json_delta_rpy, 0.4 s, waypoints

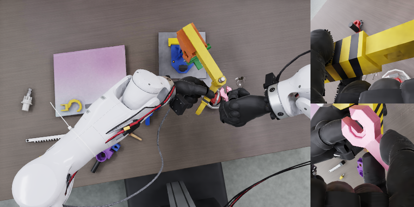R 382 -152 295, 1 3 -100, 4 -100 -3, 11, tips 17 -131 191, 16 -156 187, -3 -123 118, 10 -123 107, 23 -120 99. L 420 -124 228, -22 -98 3, -1 -3 -100, 23, tips -19 123 196, -19 156 194, -27 122 116, -12 121 111, 6 120 104. Camera 347 50 1167, 8 -1 -100, -16 -99 0

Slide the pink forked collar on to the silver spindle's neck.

{"right": {"position": {"x": 2.4, "y": 2.1, "z": -3.0}, "rotation": {"roll": 0.1, "pitch": 0.3, "yaw": 0.0}, "grip": 0.00, "thumb": {"thumb_x": -0.1, "thumb_y": 0.0, "thumb_z": 0.0}, "index": {"index_x": 0.0, "index_y": -0.1, "index_z": 0.1}, "little": {"little_x": 0.1, "little_y": 0.0, "little_z": 0.1}}, "left": {"position": {"x": 0.0, "y": -0.2, "z": -0.1}, "rotation": {"roll": 0.1, "pitch": 0.0, "yaw": 0.1}, "grip": 0.00, "thumb": {"thumb_x": -0.9, "thumb_y": 0.1, "thumb_z": 0.0}, "index": {"index_x": -0.2, "index_y": 0.3, "index_z": 0.2}, "middle": {"middle_x": -0.1, "middle_y": 0.0, "middle_z": 0.0}}}
